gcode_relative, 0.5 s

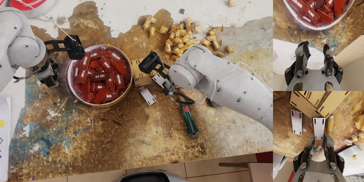R 478 -117 28, 12 11 -99, 67 -74 0, 26. L 513 250 146, -1 0 -100, -94 -33 1, 45. Camera 239 27 820, 29 -3 -96, -12 -99 0

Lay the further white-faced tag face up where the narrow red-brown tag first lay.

T1 G91 G1 X-82.4 Y49.0 Z21.6 A-4.8 B5.1 C4.8 S0.0
T2 G91 G1 X0.0 Y0.0 Z0.0 A0.0 B0.0 C0.0 S45.9
